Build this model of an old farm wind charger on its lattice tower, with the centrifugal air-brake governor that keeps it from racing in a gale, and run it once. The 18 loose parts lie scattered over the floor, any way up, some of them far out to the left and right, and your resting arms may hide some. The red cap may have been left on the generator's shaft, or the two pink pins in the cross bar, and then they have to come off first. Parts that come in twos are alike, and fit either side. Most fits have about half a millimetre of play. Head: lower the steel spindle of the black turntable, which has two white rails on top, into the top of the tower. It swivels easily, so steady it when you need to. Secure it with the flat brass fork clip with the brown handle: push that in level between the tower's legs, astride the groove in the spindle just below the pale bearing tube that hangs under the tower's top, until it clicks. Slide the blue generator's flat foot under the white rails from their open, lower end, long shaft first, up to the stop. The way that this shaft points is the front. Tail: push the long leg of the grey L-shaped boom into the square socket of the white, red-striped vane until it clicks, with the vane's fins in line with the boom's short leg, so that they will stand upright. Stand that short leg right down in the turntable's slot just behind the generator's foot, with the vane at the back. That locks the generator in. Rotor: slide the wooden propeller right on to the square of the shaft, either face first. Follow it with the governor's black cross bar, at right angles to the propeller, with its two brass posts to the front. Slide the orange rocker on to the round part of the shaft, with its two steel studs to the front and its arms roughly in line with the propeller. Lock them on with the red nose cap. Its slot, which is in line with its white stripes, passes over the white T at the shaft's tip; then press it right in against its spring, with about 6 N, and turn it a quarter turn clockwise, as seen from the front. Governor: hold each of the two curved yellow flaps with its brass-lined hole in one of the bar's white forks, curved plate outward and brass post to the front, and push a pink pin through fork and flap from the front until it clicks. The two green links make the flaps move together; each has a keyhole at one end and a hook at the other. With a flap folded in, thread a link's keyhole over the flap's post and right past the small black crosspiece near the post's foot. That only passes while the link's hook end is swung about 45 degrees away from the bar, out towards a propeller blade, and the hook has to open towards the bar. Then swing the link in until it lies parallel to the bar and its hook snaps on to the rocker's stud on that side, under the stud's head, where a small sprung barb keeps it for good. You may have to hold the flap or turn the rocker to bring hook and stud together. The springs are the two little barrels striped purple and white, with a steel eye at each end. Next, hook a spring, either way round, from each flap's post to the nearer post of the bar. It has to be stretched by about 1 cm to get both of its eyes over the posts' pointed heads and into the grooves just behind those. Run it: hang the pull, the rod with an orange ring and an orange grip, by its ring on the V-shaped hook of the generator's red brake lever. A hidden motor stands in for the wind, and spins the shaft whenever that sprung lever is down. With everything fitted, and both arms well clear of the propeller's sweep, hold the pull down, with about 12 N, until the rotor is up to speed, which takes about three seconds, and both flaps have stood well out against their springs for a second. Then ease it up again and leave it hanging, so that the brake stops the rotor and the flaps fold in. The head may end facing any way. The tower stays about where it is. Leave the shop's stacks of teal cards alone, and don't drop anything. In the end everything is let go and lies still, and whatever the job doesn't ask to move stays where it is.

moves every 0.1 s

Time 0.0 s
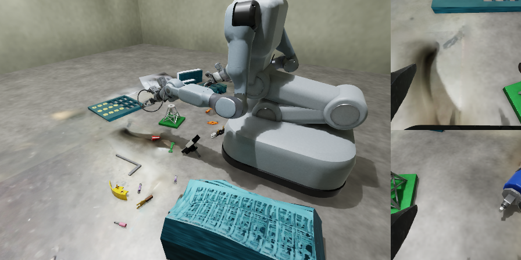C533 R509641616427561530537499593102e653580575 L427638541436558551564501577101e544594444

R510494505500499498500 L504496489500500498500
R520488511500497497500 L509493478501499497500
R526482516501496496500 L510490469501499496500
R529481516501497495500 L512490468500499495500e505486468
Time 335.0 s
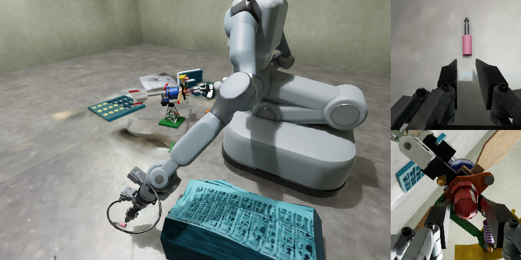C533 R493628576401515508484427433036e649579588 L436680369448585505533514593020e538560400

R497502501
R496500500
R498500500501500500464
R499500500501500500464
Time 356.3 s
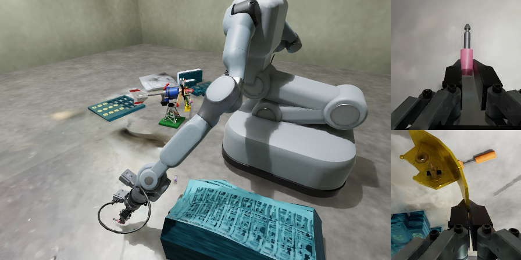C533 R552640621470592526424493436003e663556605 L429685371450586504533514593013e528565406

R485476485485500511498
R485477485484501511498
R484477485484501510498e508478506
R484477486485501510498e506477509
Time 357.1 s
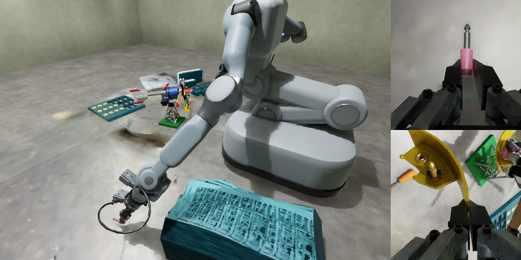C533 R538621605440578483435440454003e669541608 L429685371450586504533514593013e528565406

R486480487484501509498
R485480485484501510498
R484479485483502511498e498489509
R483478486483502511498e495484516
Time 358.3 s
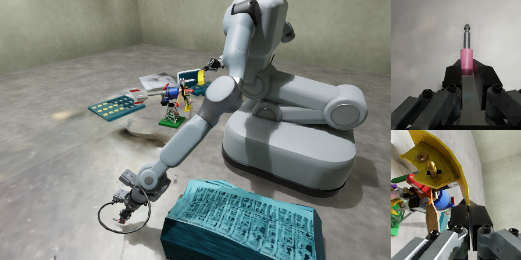C533 R512599591417522449469406510003e656544622 L429685371450586504533514593012e528565406

R473492501490501506498
R467490501488501508498
R467490502488501508498e474531500
R466490503489501508498e470524505
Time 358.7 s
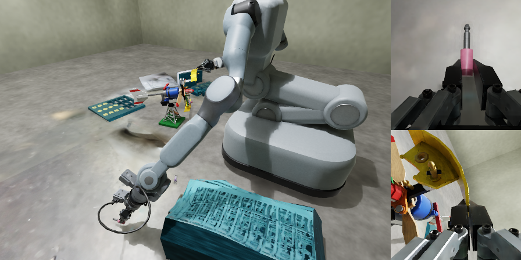C533 R500596591415505447479406526003e646558622 L429685371450586504533514593012e528565406

R464490503488501508498
R467490502488501507498
R470491503489501507498e469519502
R472492503490501506498e468507512
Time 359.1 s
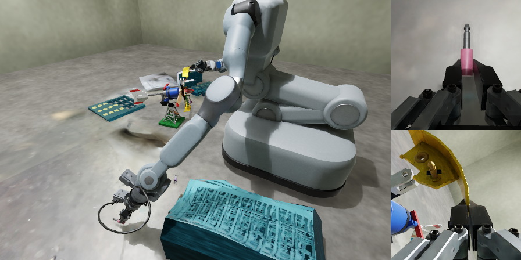C533 R489593592415490448487409539003e635567621 L429685371450586504533514593012e528565406

R475494501491500505498
R480494500493500504498
R485496500495500503498
R492500500497500502498
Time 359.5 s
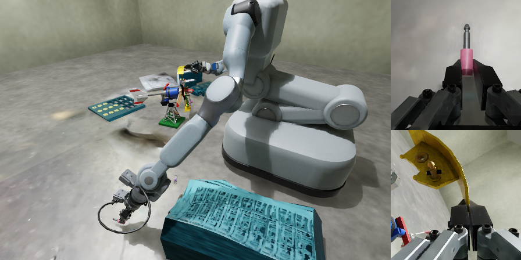C533 R481592592416481449492412547003e625568625 L429685371450586504533514593012e528565406

R496505500
R498506499498500501498
R498505500
R498504500
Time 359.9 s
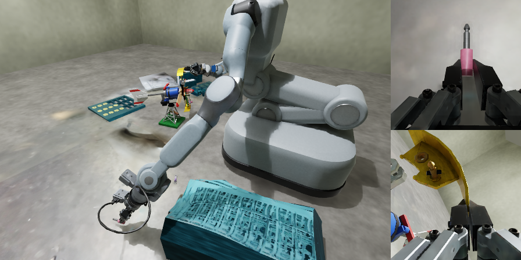C533 R480595592416479450492413548003e622567627 L429685371450586504533514593012e528565406

R498504500498500501498
R498503500
R498501499
R498498499
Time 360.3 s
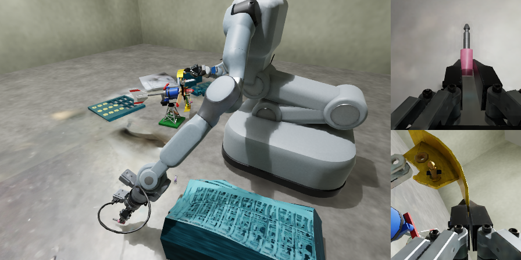C533 R480597592416479450492413549003e620566628 L429685371450586504533514593012e528565406

R498496500
R498496500
R498496499
R499496499
R499497500
R499498500
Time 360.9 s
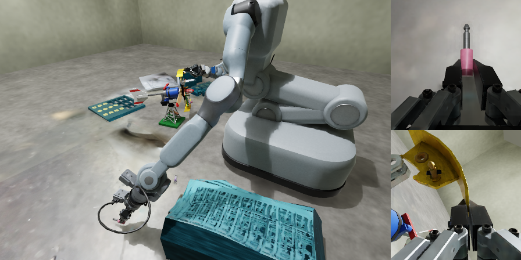C533 R480597592416478450493413550003e620567628 L429685371450586504533514593012e528565406

R500498499
hold
hold
hold
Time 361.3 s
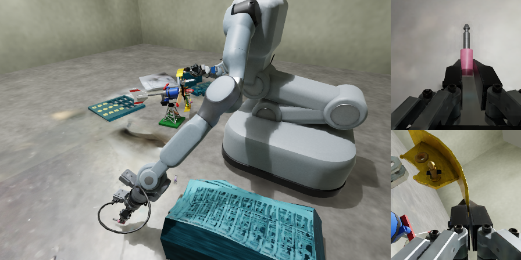C533 R480596592416478450493414550003e621565629 L429685371450586504533514593012e528565406

hold
R504495503502502497498
R509488505504503493498
R516479506507504488498
R519472506508505486498
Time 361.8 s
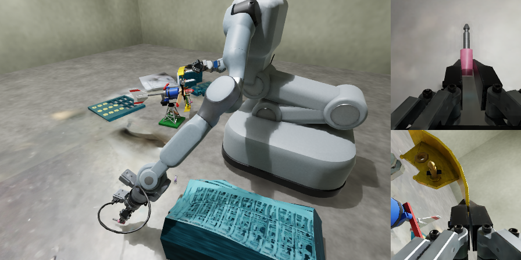C533 R484592597411493455484412545003e629553634 L429685371450586504533514593012e528565406

R521467504508505486498e530431522
R521467502508505485498e526429516
R523472506508504484498
R524474510507504485498
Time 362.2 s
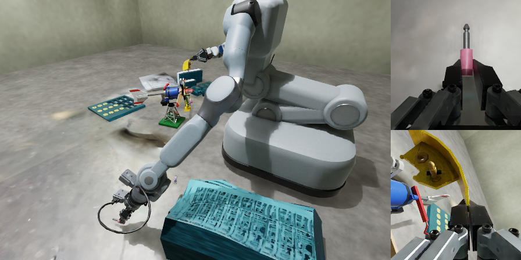C533 R493582601409519464467414538003e640526640 L429685371450586504533514593012e528565406

R521489518502504488498
R519503522498503492498
R519514528497504492498
R512511520499503494498
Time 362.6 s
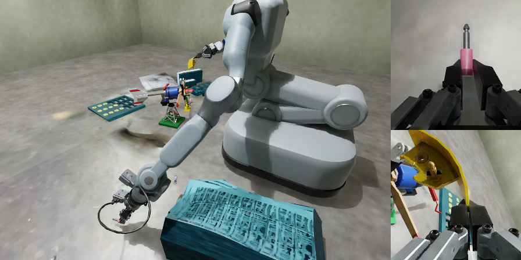C533 R500582610410530469459419542003e644511639 L429685371450586504533514593012e528565406

R511512519498502496498
R513517523495502496498
R516523532495503495498
R511516523498502496498
